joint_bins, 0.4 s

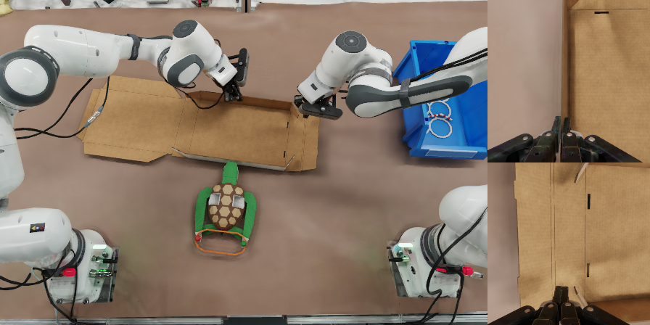R joints -39 52 75 -126 -63 129 -97, 442 -191 86, 1 13 -99, 13 98 13, 1. L joints 6 58 -51 -98 37 149 44, 531 38 46, -6 -37 -93, -99 13 1, 3. Camera -96 21 1036, 36 0 -93, -1 -100 0

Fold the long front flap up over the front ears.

80 126 137 86 111 167 126 0 128 128 128 128 128 128 128 0
